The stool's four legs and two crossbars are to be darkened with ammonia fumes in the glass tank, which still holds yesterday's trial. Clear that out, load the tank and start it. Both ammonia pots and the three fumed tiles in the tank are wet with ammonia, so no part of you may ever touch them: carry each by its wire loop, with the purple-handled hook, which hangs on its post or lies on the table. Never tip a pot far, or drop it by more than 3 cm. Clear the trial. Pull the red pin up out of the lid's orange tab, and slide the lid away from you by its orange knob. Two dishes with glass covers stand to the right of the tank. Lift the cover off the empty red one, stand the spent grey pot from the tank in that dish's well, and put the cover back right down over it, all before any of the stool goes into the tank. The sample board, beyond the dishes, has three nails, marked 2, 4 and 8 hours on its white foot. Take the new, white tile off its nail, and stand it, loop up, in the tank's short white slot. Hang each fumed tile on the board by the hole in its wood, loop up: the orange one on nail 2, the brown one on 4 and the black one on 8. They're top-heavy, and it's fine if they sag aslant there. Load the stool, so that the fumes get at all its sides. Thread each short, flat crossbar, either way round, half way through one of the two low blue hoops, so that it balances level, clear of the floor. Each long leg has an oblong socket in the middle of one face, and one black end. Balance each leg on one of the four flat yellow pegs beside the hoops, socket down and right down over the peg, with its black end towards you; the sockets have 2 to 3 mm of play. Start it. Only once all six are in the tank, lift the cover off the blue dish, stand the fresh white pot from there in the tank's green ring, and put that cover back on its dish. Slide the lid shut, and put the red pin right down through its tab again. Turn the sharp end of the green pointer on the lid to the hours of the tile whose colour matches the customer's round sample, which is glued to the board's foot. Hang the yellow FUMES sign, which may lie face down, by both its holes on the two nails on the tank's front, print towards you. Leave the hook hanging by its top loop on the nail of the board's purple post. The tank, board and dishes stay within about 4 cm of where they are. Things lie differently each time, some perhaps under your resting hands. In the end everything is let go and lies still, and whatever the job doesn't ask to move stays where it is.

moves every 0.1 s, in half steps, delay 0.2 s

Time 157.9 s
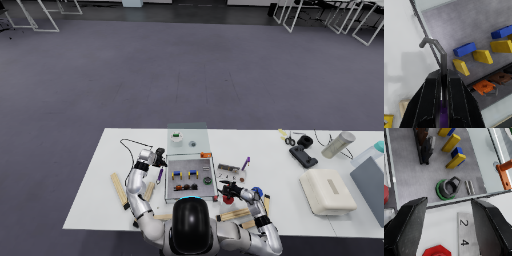C549 R542729341433556550518447583039e584706273 L468728372529591531593481467004e448682319

R469498527522488477500 L531466553530504518497
R473498522520490480500 L532468549528504513497
R471500525522490477500 L538470545531502510497
R467498530526490472500 L550470546533500510497
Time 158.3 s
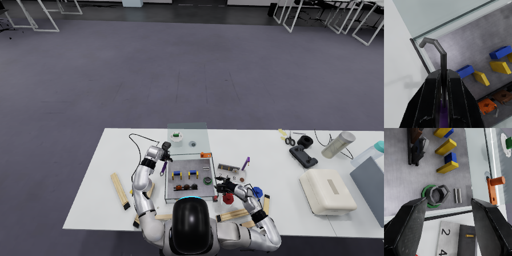C549 R536728345436557552504435576039e584705279 L474722381523587543592494461004e454680322

R476498522520492480500 L544478532526502506497
R475502520519494477500 L550484524525500505497
R469498527523494473500 L552488526529496506497
R459492533531492466500 L574486524534496503497
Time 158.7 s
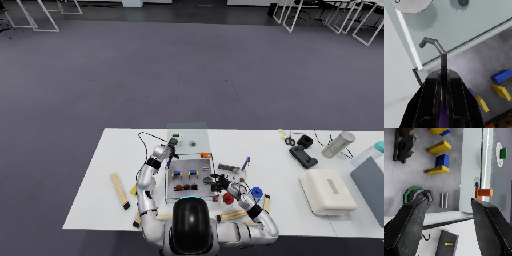C549 R531728350440558555491426567039e584705285 L481718387518580557592507461004e457681323

R461498530530494465500 L576480522537492503497
R463500528528496464500 L577466521538488501497
R463498528527496462500 L574456524540482500497
R477500520519498474500 L545466518528486498497
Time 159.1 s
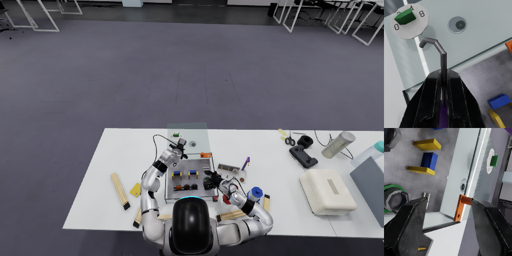C549 R523726355448558563473419552039e581706295 L493717391513569572593517466004e461687325

R477498520521500473500 L517482511515492497497
R471492525524500468500 L494490508506494500497
R460484532530498462500 L497494503
R466490531528500458500 L499496502
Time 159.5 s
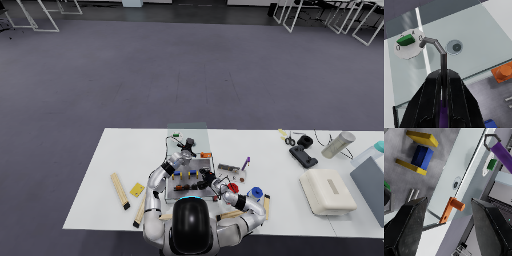C549 R518726358457559568457420542039e576707304 L501712393509558581595520474004e466689326

R467490530528500458500 L500494503
R466486531528500458500 L502496501
R466484531528502458500
R466482531528502458500
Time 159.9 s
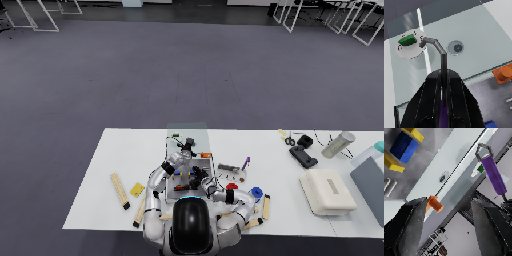C549 R510725363469557576438427529039e566707315 L500712393509558581595521475004e466689326

R467482530526500457500
R466480531526500457500
R478482523519500472500
R482482521516500475500
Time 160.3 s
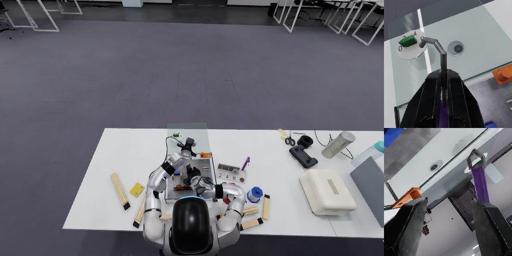C549 R504724367482553583421442521039e556705322 L500712394508557581595521476004e466689326

R480480520516500475500
R473476522519498474500
R484480515514500483500
R487480515513500485500
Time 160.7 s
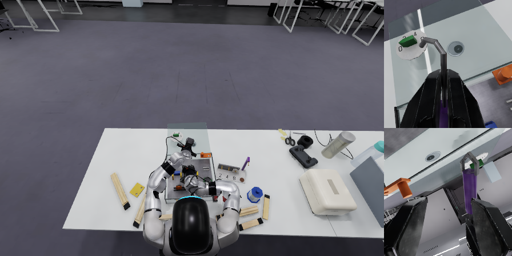C549 R500723370491550586412455517039e549703325 L501712394508557581595521476004e466689326

R483478514513498485500
R480476514514498483500
R481476516513498485500
R481476516513498485500e472470508
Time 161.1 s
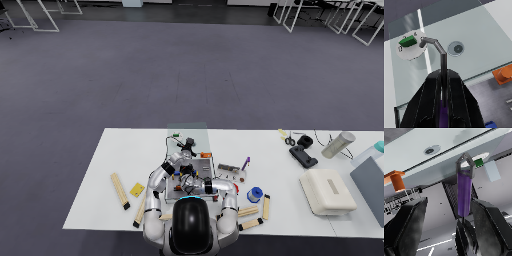C549 R498723372496548588408464515039e545701326 L501712394508557581595521476004e466689326

R484478513513498488500e478470507
R489484507508498494500
R493486505507500498500
R493480505507498501500
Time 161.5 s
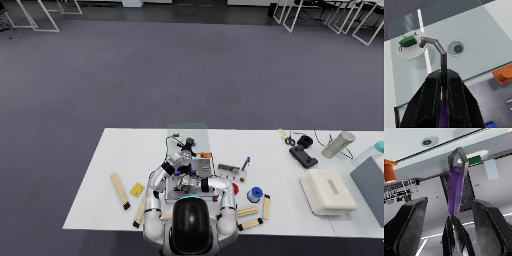C549 R496722373499544590405471513039e542698327 L501712394508557582595521476004e466689326

R492478506509498502500
R492478506509498502500
R495484503507500501500
R496490502
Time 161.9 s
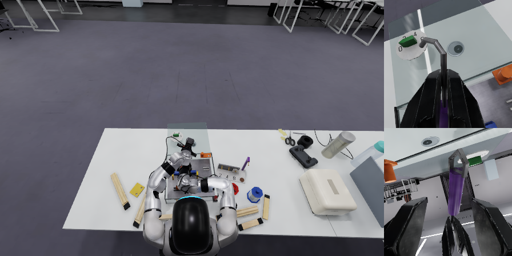C549 R496721374499544590405471513039e541698327 L501712394508557582595521476004e466689326

R497494500
hold
hold
hold
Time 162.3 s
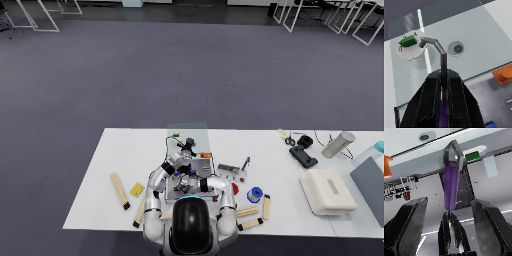C549 R495720374499541591405471512039e541697327 L501712394508557582595521476004e466689326

hold
R500506518
R500512531
R502514528
R502514525499502502500
R500514524
